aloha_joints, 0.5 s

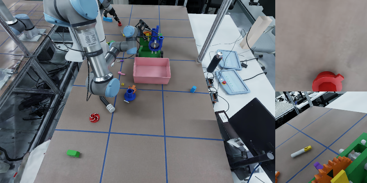R joints 27 -64 107 -35 96 42, 411 6 275, 34 76 -55, 73 -58 -36, 65. L joints 53 -39 -130 -95 -45 7, 85 600 66, 48 13 -87, -26 97 1, 48. Camera 420 -1132 1012, -3 57 -82, 100 5 0
[0.930, -0.673, -2.274, -1.658, -0.785, 0.121, 0.54, 0.467, -1.117, 1.874, -0.616, 1.669, 0.741, 0.74]

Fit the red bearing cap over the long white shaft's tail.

[0.881, -0.701, -2.242, -1.707, -0.782, 0.179, 0.55, 0.467, -1.117, 1.874, -0.616, 1.669, 0.741, 0.74]
